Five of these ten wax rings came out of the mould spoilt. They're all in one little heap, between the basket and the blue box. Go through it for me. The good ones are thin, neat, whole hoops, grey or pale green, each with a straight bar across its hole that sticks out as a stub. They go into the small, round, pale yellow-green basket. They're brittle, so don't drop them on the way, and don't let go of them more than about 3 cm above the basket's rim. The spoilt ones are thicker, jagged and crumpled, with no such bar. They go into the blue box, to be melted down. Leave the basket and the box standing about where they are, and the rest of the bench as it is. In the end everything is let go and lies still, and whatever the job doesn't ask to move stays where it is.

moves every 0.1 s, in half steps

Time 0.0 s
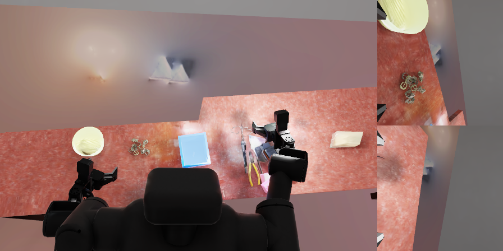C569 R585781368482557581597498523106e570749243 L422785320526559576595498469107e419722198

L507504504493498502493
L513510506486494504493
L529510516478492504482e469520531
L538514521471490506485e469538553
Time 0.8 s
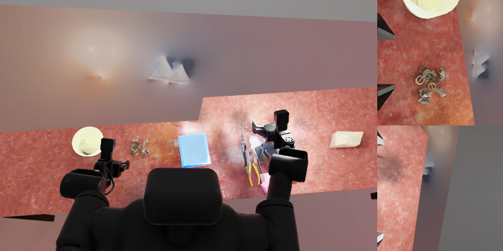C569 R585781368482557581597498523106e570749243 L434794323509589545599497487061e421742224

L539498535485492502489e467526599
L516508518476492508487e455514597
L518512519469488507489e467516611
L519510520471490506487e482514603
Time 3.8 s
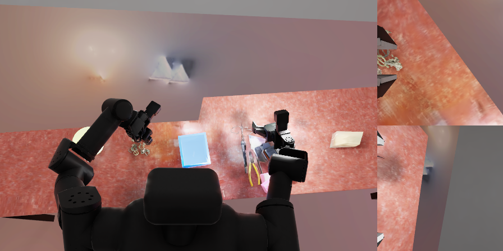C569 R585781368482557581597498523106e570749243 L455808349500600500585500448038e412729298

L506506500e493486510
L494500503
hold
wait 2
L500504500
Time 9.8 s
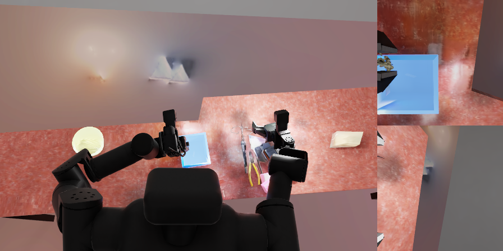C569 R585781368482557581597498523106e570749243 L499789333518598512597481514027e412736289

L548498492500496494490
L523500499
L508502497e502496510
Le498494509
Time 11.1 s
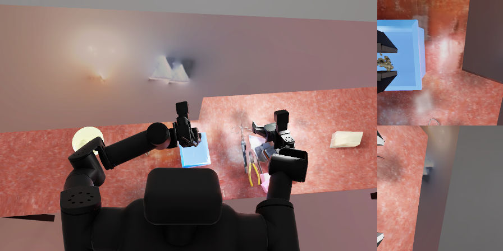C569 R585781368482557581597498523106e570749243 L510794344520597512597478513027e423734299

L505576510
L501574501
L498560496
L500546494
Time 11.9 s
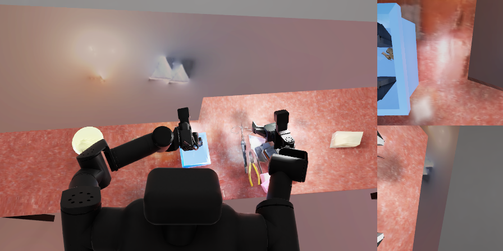C569 R585781368482557581597498523106e570749243 L511810344519597511597479512044e428735298

hold
hold
hold
hold
L500480500
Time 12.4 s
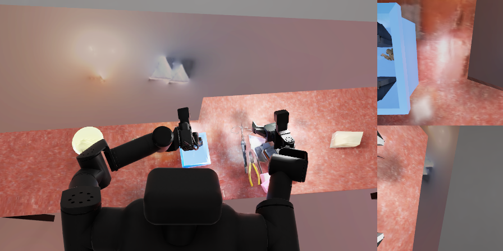C569 R585781368482557581597498523106e570749243 L511809344519597511597479513044e427735299

L500458500
L500428503
L496406504
L471420509501502501500
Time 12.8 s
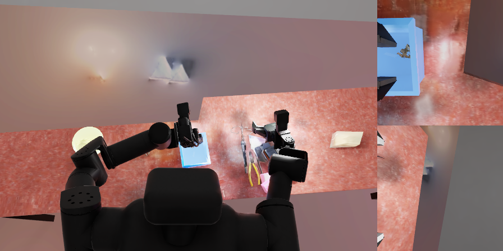C569 R585781368482557581597498523106e570749243 L510797343519598511597480513044e424733299

L444442511499502504500
L404472513496502507500
L383488516496502510500
L368504518494500513500e419452497
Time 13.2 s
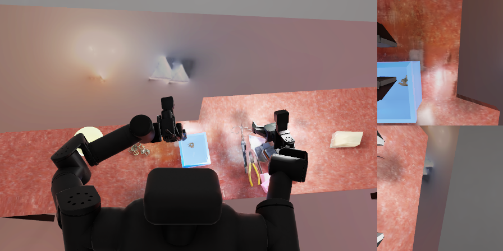C569 R585781368482557581597498523106e570749243 L489790345513599507598486511044e410727299

L369506516495502512500e425448497
L365516518496502513500
L368526515493502510500
L372532513493502510500
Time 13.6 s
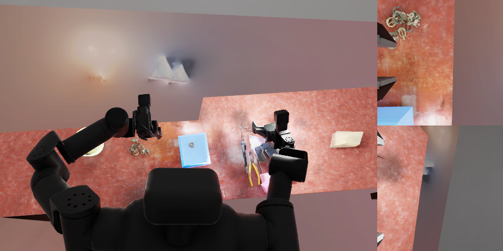C569 R585781368482557581597498523106e570749243 L462794348506600502599494509044e398719297

L373532515496500510500
L403542509496500507500
L425552508497500506500
L463552502
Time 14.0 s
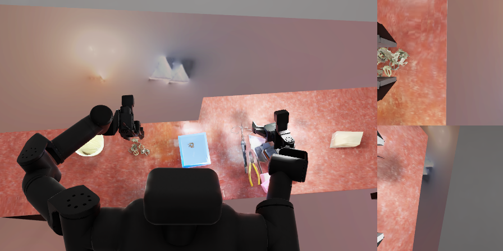C569 R585781368482557581597498523106e570749243 L444803351501600501600499509044e393716295

L484546499
L501528496
L501510496
hold
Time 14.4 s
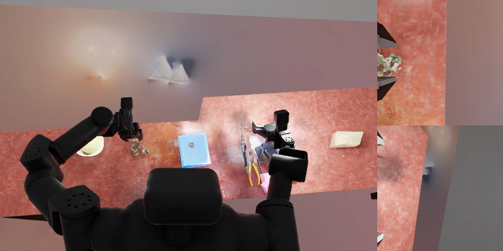C569 R585781368482557581597498523106e570749243 L443808350501600500600499509044e395717295

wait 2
L503506497
L503510497
L501512499
L501508501
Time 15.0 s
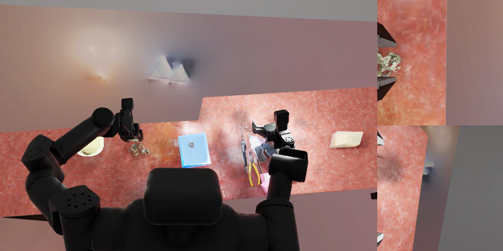C569 R585781368482557581597498523106e570749243 L443809350501600500600499509044e395717296

L500508500
L501510499
L501512499
L501508499
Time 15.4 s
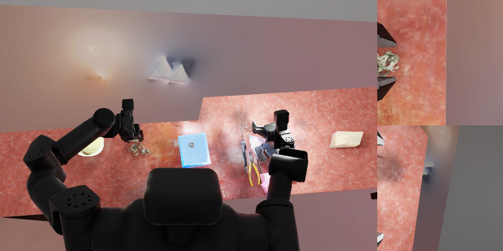C569 R585781368482557581597498523106e570749243 L444811350501600500600499509044e396718296

L500508500
L500510500
L500512500
L500508500
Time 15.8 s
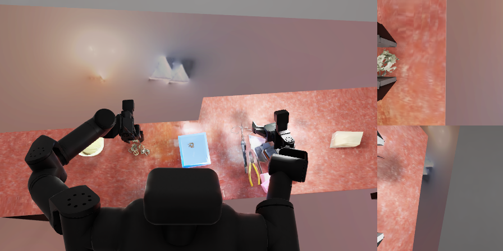C569 R585781368482557581597498523106e570749243 L444813350501600500600499509044e397719296

L500504500
hold
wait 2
L500500500499500501492
L500500500499500501492
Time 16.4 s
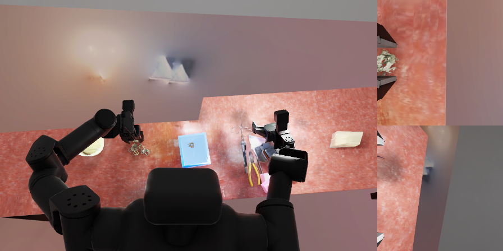C569 R585781368482557581597498523106e570749243 L443813350500600500600500509040e397719296

L501500501500500500484
L499498501500500500484
L499498501500500500484
L499498501500500500484
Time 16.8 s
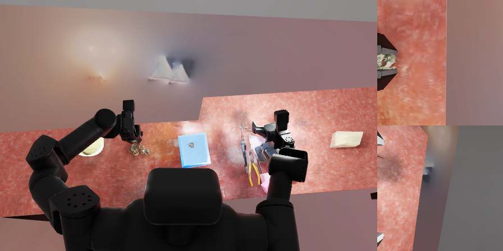C569 R585781368482557581597498523106e570749243 L444813350500600500600500509020e397719296

L500500500500498500486
L500500500500498500488
L499500499500500500492
L499500499500500500492
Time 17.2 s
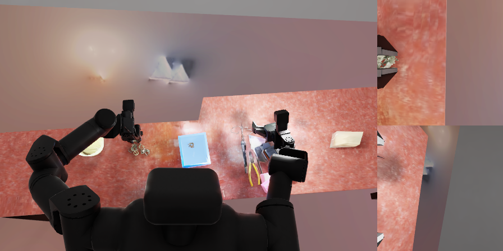C569 R585781368482557581597498523106e570749243 L444813350500600500600500509018e397719296

L499486499500500500492
L500470500
L503450497
L505438494503500500490
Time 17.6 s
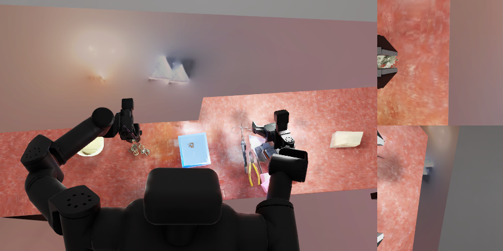C569 R585781368482557581597498523106e570749243 L444806349500600499600500509018e394717294

L521452468511500499490
L538472440518500500490
L548490414516502501490
L548492411516502501490
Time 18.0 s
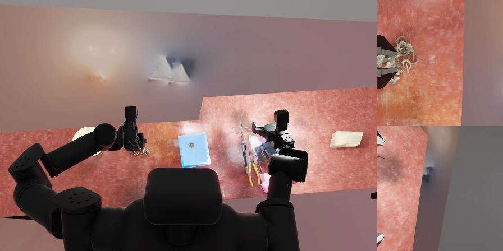C569 R585781368482557581597498523106e570749243 L450800340499599510599500510018e388716287

L538496429511502499490
L530500443506502500490
L511500473
L506500487
